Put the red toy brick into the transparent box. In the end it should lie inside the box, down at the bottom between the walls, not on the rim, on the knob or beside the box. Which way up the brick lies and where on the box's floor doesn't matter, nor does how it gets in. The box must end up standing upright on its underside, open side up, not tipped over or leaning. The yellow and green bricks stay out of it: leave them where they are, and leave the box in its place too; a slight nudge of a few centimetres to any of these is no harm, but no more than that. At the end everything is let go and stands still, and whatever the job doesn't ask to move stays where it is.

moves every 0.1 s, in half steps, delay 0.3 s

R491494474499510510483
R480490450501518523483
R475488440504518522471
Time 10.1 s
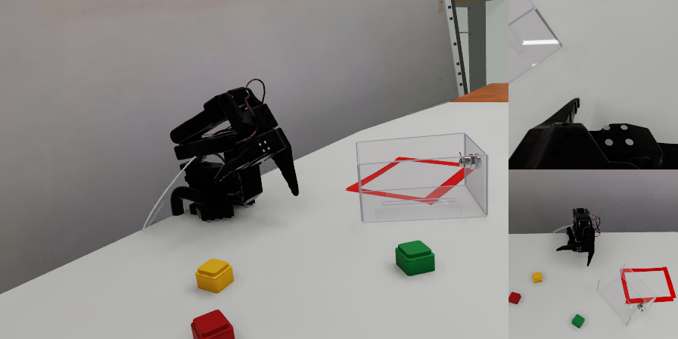C517 R504555400538587468572495570114

R477488436505516521480
R482490451506512514488
R482492451506512511481
R480492439506512511483
R478492435508510509489
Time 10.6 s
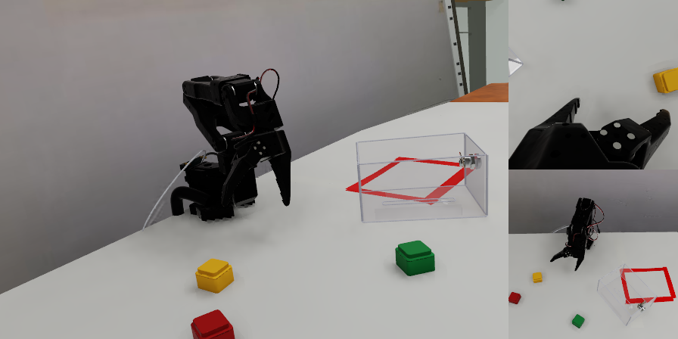C517 R498553386517592466581506558080

R478494435508508509489
R479496433507508507491
R476496433509510505494
R485498460504506504500
R484502461506504503500
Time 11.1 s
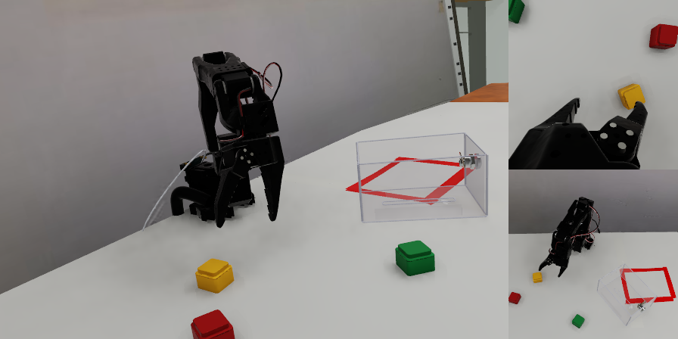C517 R493550369507595469586510551056

R478502443506506503500
R478500443506506503500
R480504453504504501500
R483510458501504501500
R485510465503504500500
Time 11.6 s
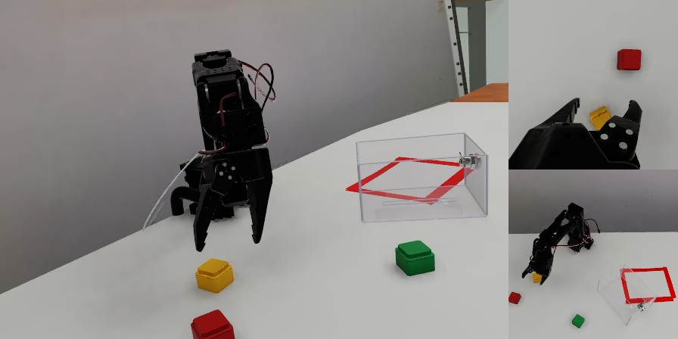C517 R488550355503596471588511545055

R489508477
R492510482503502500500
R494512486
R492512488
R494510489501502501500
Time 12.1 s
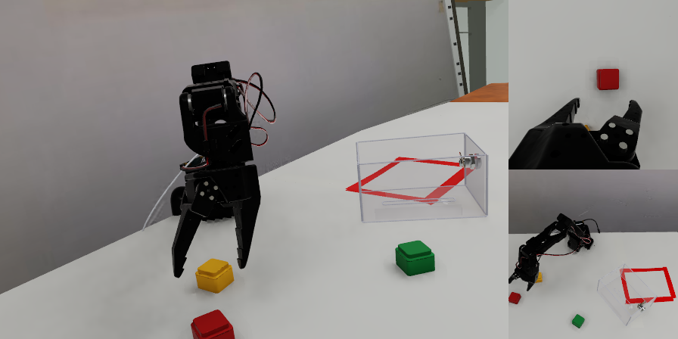C517 R485551346502595470590512542055

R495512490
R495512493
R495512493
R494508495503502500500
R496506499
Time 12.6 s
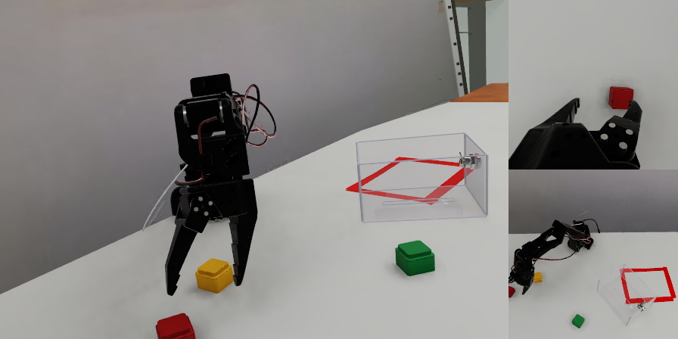C517 R484553342501595470590512541055

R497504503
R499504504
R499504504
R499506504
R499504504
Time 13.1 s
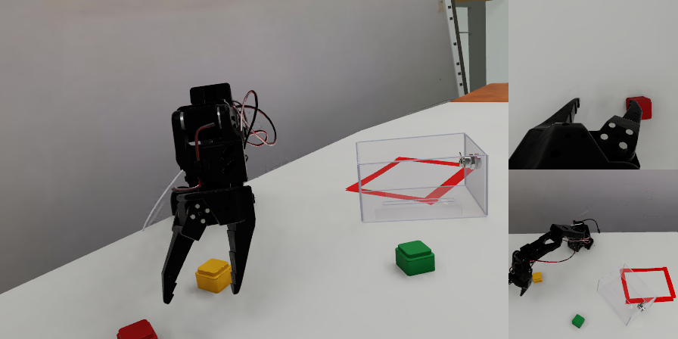C517 R483554341501595469591512541055

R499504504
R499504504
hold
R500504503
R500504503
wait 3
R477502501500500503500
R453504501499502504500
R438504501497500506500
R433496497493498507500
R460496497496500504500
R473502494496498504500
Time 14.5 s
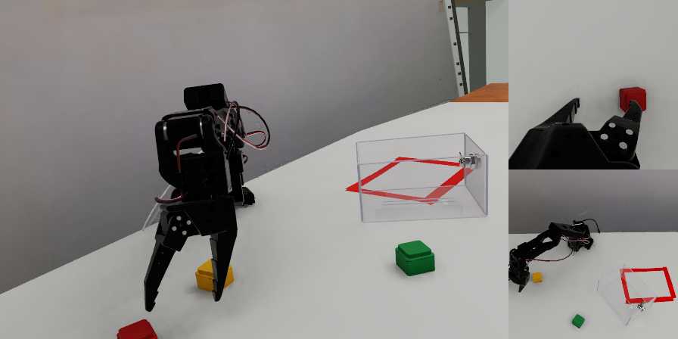C517 R475556343498596473590513541055

R466504493495496506500
R470526489496500504500
R485540481495500503500
R493532483
R494518486495498503500
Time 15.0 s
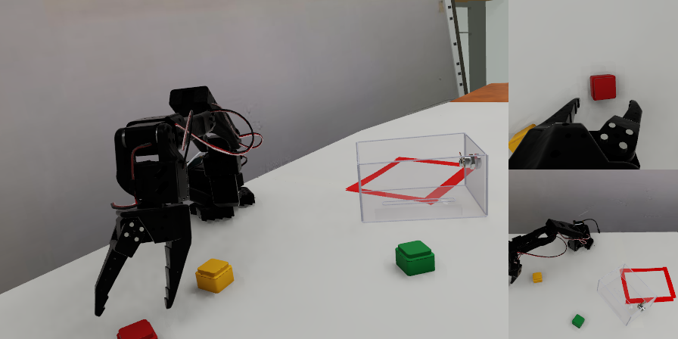C517 R465558342494596471590518540055

R491506489492498503483
R490500491492500503483
R494502497499500501460
R496500499499500501460
R500500497499498501467
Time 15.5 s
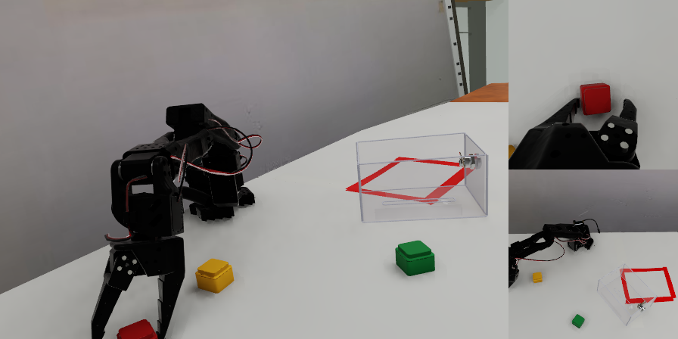C517 R463563339493594467589521540040

R499500499500500500467
R499500499500500500467
R498476496496498502490
R499452499493498502490
R500438497489498503490
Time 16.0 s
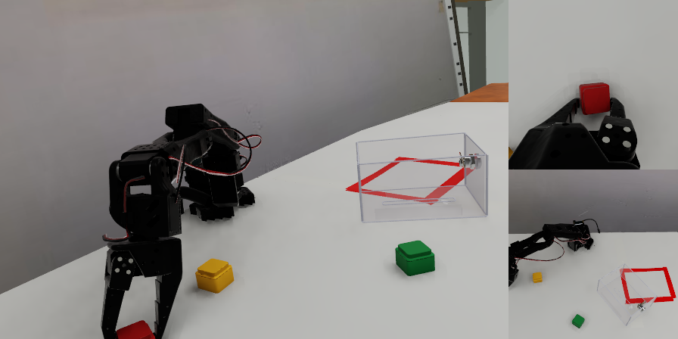C517 R463563339492594466589522540034

R501438499489500503490
R500468503
R500488500
hold
hold
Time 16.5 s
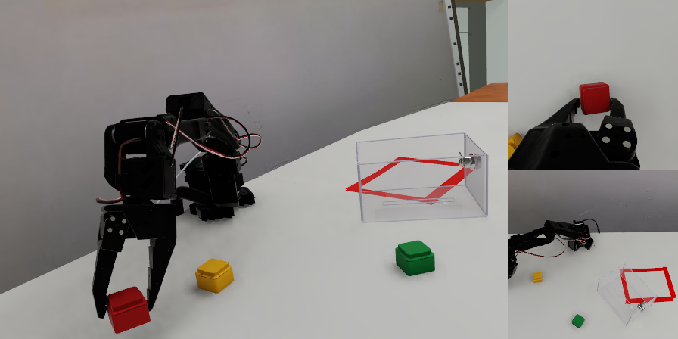C517 R463553339491592461589525539034

hold
R526490513508486500490
R551482527516476501490
R546484517511480499490
R545486524511480499490
R554482532513474501490
R554482527510474501490
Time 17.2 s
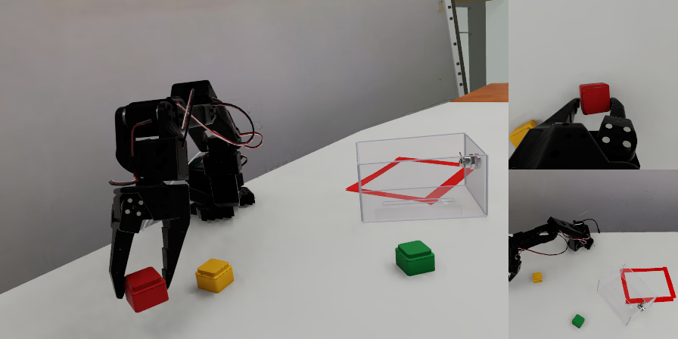C517 R469551343495595469585520549034

R547486531510476501490
R556482536510474501490
R556484534507474501490
R552484535504474501490
R558484541507470501490
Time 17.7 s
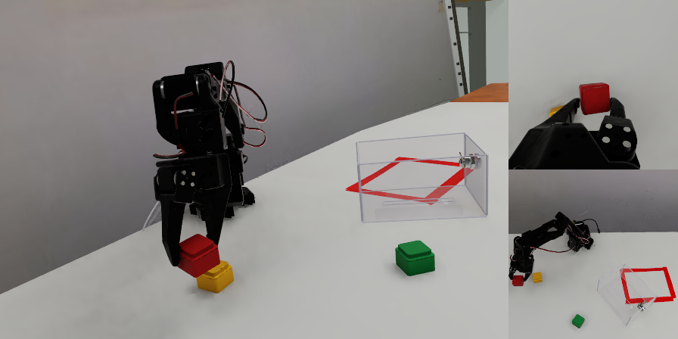C517 R482546351500598478573515567034

R555484538504472501490
R553486539503472500490
R555484544503472500490
R552486541503472500490
R552486541500474500490
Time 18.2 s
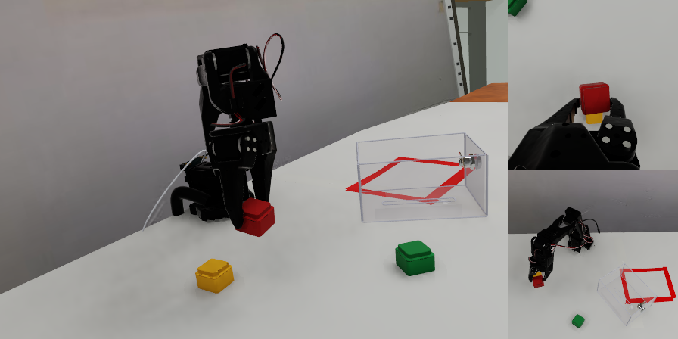C517 R495543361504598483555512583034

R555486544499472499490
R549488541499474499490
R548490543500476497490
R554488545498472496490
R546490541498476496490
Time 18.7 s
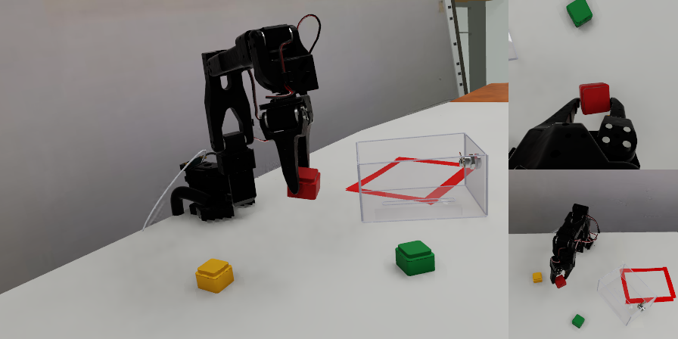C517 R509539371509598485531512594034

R546490541498476496490
R551490548498472496490
R545490540497476495490
R543490539495476493490
R552488544497472492490
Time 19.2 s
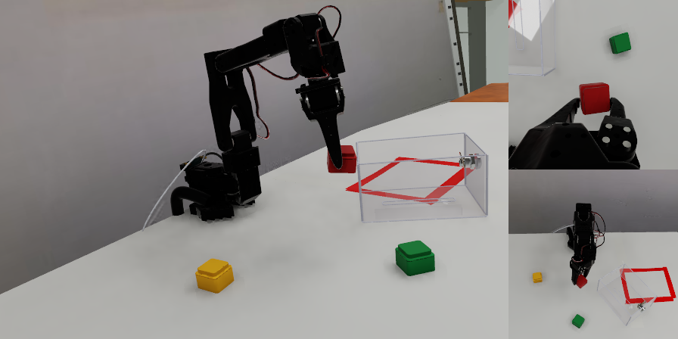C517 R522537383514598487507512599034

R546490536497476492490
R545498537498476493490
R553502542497472495490
R544500534498478496490
R544510529497476495490
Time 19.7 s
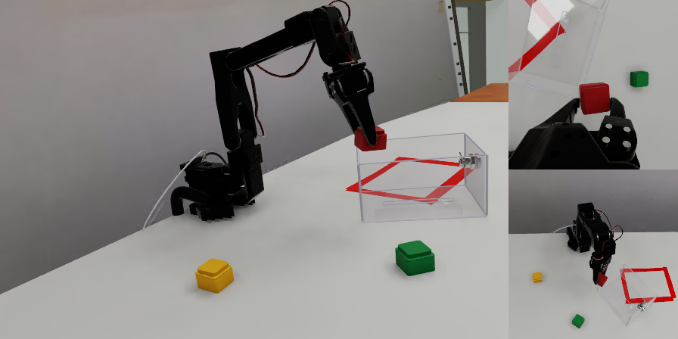C517 R532536393521597489485514598034

R553522537497468495490
R540516527497476497490
R535526518497476497490
R541546518496470499490
R531542517496474502490
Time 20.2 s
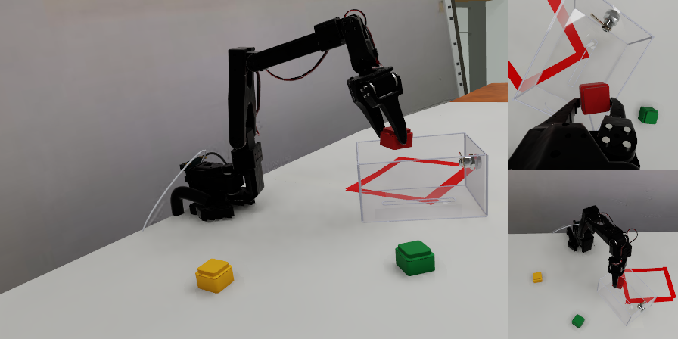C517 R543540401523597493465515593034

R518544510496480504490
R513548506496480504490
R507546507497482506490
R509536505497486503490
R507524507499490501490
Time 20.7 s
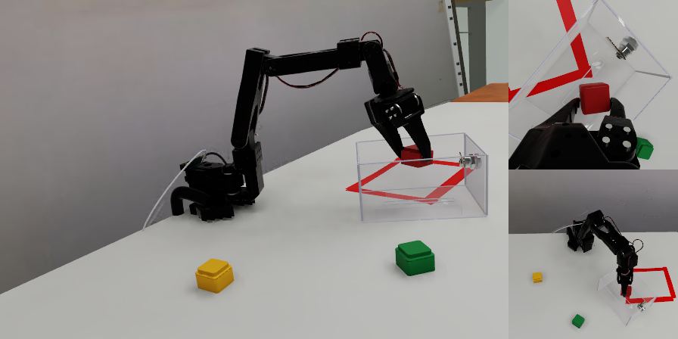C517 R549550403524597494447518583034

R503520505500492503490
R503520505500492503490
R503520505500492503490
R502518504499492501490
R503518505499492501490
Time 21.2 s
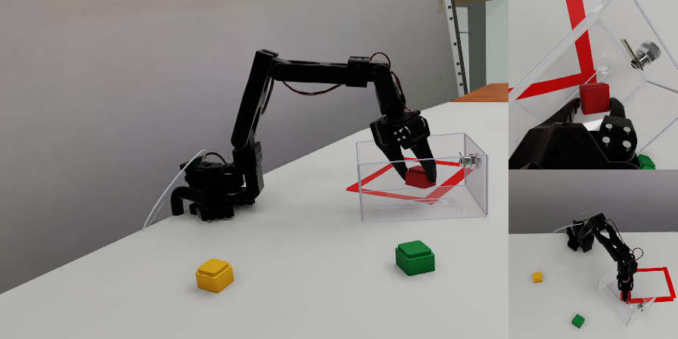C517 R550556403522598495441517579034

R503518505499494501490
R502516504499494501490
R500510506
R503504505
R503502505
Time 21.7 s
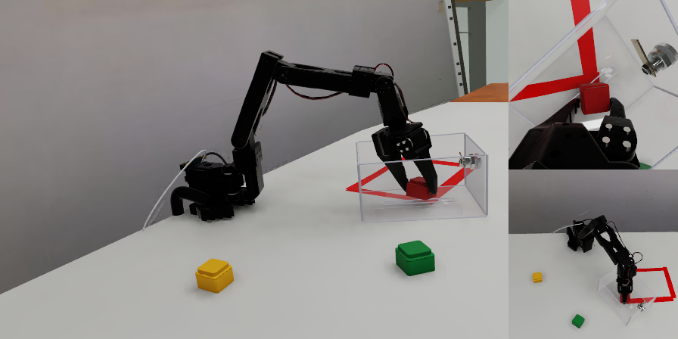C517 R550560403520598495438517576034

R504502504
R504502504
R503502505
R504500504
R504500504
R504502504
R504500504
R503500503
R503502503
R503502503
R503500503499498499514
R502498504500498500514
R502496504500498500512
R502496504
R497488506500496503500
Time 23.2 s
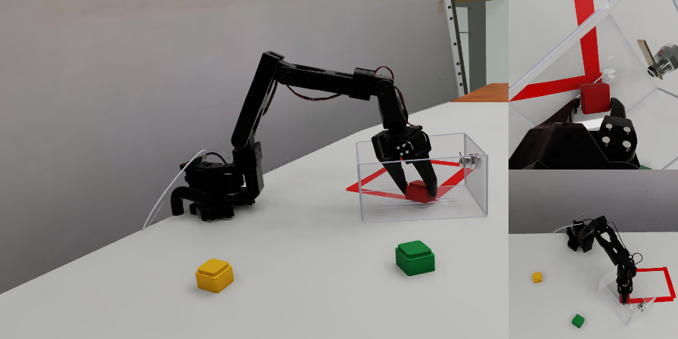C517 R550561404520598495437516576039

R493478510502494504500
R496450507498496496500
R502422504498500485500
R503414503496502480500
R503416503496500478500
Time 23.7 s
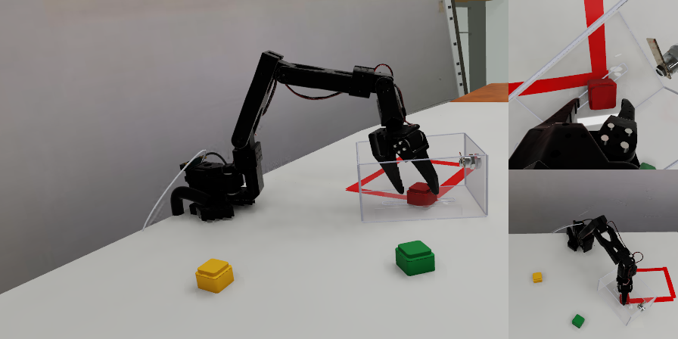C517 R548557405516599496435513575047

R503426503496500480500
R500436503496500483500
R500464503498500490500
R502486504
R500494503
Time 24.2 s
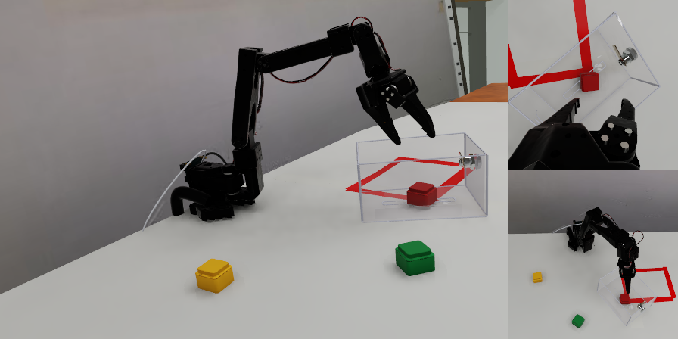C517 R548538405531595493438525574047

R502496504
R503496503
R501496501
R501494501
R500496503
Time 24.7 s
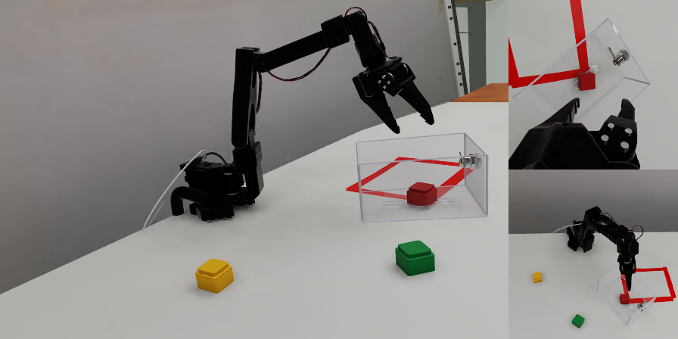C517 R548537405533594493439527574047

R501496501
hold
hold
R500496503
R500496503
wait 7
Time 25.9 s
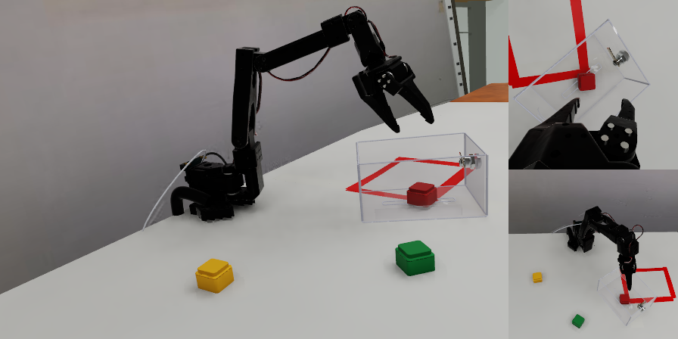C517 R548536405533594493438527574047

hold
hold
hold
hold
hold
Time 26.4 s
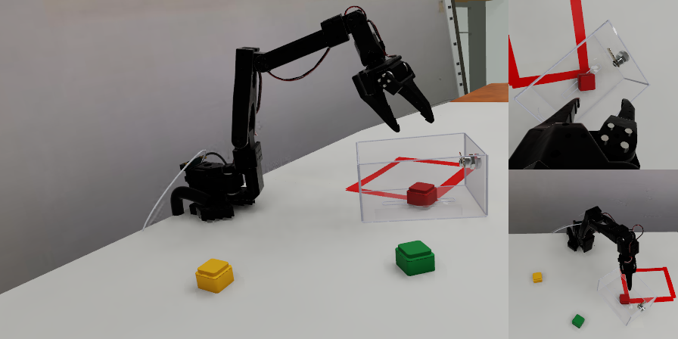C517 R548536405533594493438527574047

done
